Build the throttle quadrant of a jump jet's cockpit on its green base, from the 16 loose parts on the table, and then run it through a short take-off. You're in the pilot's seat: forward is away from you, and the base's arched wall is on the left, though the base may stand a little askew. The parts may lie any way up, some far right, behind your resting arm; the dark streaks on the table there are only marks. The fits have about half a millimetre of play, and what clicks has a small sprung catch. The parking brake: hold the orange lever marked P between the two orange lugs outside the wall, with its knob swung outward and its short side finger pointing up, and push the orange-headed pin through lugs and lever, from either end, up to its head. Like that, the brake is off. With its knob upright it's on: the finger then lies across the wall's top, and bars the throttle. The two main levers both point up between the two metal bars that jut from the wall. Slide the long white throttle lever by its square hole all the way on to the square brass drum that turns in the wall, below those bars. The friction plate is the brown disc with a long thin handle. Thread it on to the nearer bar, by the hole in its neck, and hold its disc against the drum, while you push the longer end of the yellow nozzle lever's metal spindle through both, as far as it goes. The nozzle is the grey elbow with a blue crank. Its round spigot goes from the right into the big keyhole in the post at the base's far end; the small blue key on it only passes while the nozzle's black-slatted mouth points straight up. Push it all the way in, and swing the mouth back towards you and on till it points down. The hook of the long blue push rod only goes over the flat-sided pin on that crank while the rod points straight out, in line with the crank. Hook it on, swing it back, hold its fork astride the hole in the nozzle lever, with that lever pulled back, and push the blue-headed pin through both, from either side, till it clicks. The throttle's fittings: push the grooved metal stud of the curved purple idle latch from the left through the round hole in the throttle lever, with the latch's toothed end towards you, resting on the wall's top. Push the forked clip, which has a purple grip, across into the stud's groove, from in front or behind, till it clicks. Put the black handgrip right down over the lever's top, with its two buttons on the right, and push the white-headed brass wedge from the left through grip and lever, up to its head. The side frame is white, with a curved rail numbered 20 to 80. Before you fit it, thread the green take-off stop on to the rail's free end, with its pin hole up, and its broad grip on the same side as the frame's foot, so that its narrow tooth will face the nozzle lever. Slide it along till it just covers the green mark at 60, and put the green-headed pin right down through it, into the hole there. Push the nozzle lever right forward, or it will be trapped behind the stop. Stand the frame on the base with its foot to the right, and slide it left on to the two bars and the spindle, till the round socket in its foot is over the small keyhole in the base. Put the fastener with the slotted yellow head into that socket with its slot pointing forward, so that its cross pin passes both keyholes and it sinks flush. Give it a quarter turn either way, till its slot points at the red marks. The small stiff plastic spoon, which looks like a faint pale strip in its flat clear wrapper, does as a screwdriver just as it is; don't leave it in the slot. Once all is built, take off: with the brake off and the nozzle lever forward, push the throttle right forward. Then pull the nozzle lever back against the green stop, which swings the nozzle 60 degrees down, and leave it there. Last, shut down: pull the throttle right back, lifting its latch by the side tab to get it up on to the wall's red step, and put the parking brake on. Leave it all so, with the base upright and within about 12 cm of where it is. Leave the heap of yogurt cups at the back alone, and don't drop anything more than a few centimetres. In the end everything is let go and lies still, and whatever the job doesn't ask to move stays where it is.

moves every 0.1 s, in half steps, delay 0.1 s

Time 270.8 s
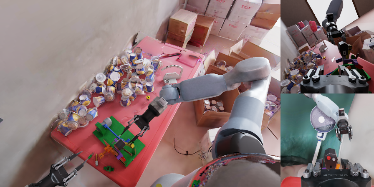C553 R480674316429524434430467563047e616616358 L441670298561528574560545434036e427620166

R521468529505496496500 L481502524469458493494
R519476533510492492500 L484508523462452491500
R520498562522490486500 L492510519461450490500
R524520588532488478500 L497512515460450492500e507488486
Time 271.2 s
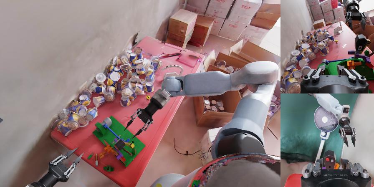C553 R485671323436534432424468556047e619618355 L435671304534546582584524451031e429615161

R526532618541494472500 L500518510460450492500e499492502
R529536630547500471500 L503514509460450492500
R531528631542510475500 L508518506461454493500
R533520625536516479500 L509514504464456492500
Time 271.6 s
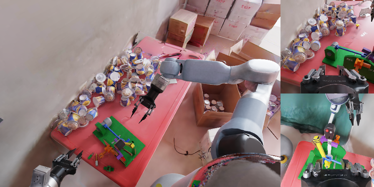C553 R492679347447566446416469545047e619617356 L434675306507569572598507483031e428611164

R532512608527514485500 L510516500469462493500
R529502588518512491500 L509514497473468496500e491408569
R522500566512510496500 L507522486472468498500
R516498547507506497500 L510524482474470499500
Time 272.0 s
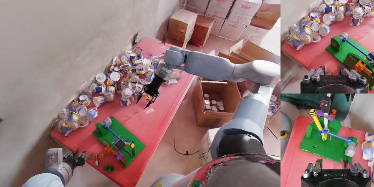C553 R499681366449577462418469548047e620618355 L435679306493583556599500511031e426600175

R508500523 L523532474484482499500e503456538
R500498510 L531538470493494500500e507464515
L541562448
L557576439
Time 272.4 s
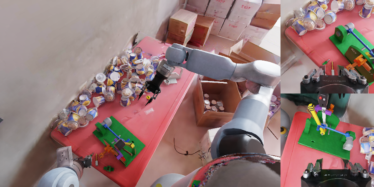C553 R500680369449578463418469548047e620619355 L440687300488586549598502520031e426595180

L557580442
L549572454e497510501
L529566472e495506514
L518564481
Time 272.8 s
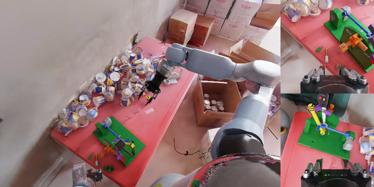C553 R500680369449578463418469548047e620619355 L449701291489587549598501519031e425599179

L499562504
L486564520
L475558536
L470554543
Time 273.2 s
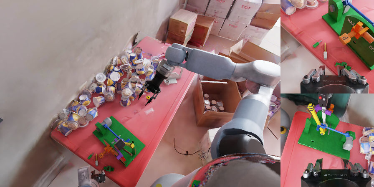C553 R500680369449578463418469548047e620619355 L448713295490587548598501519031e423603186

L470540540
L472528534
L484514520
L493504507
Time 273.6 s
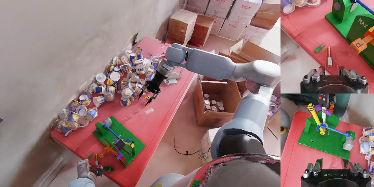C553 R500680369449578463418469548047e620619355 L443719301490587548598501519031e422607193

hold
hold
L501504506498500499500
L500510507497498501500
L499512509497498501500
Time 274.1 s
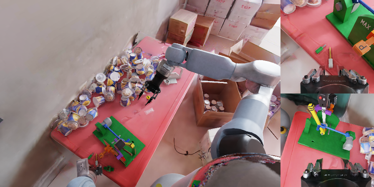C553 R500680369449578463418469548047e620619355 L443720302489588547598501520031e421607195

L500514507496498499500
L497508505
L497508505497498501500
L498512506
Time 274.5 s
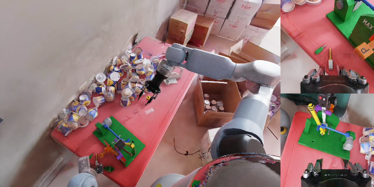C553 R500680369449578463418469548047e620619355 L442722303489589545598501522031e421608198

L501508506
L498508506497498501500e501494523
L497510508496498499500e502492528
L495506504497498501469
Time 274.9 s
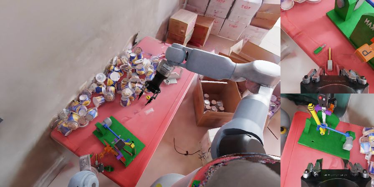C553 R500680369449578463418469548047e620619355 L443724304489589543598501522031e421608201

L494502501499498502469
L498502499499500502480
L500502500500500500491
L498500499500500500491
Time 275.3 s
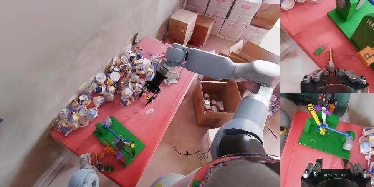C553 R500680369449578463418469548047e620619355 L442724305488590543597502523010e421607203

L500500500500500500491
L500496500
L498490499
L498486499
L500486500
L500484500
L500488500
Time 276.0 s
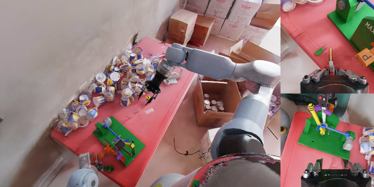C553 R500680369449578463418469548047e620619355 L442721304488590543597502523010e422606202

L500494500
hold
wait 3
L490484490
L482470480
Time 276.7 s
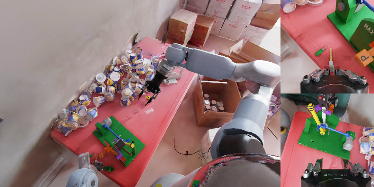C553 R500680369449578463418469548047e620619355 L442720304488590543597502523010e422604199

L485446487508508503491
L493430495513518506491
L509406494518532510491
L522388493521544512491
